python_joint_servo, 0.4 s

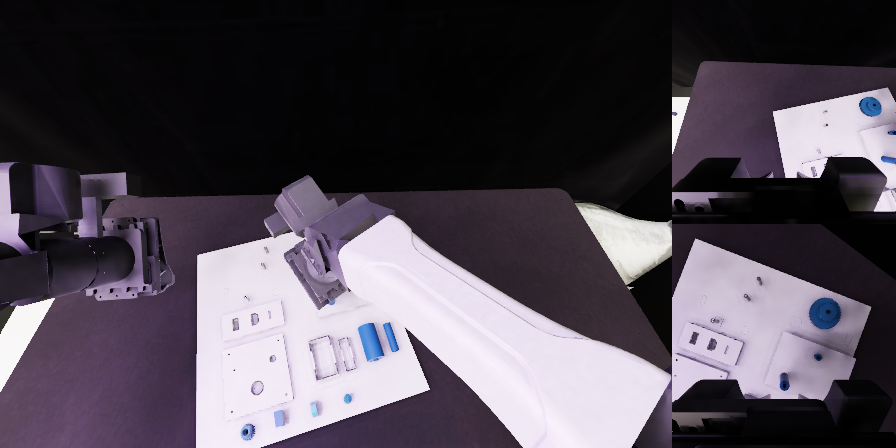R joints 34 116 98 -52 1 1, 361 -16 84, 30 17 -94, 53 -84 2, 38. L joints 0 88 79 -46 0 0, 367 250 167, 58 0 -82, -1 -100 -1, 33. Camera 166 -20 565, 58 -2 -81, -7 -100 -3
right.servo_j([0.586, 2.019, 1.708, -0.905, 0.024, 0.011])
right.gripper.move(0.038)
left.servo_j([-0.003, 1.539, 1.381, -0.799, -0.002, 0.007])
left.gripper.move(0.033)

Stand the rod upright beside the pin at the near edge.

right.servo_j([0.580, 2.031, 1.719, -0.906, 0.015, 0.001])
left.gripper.move(0.032)
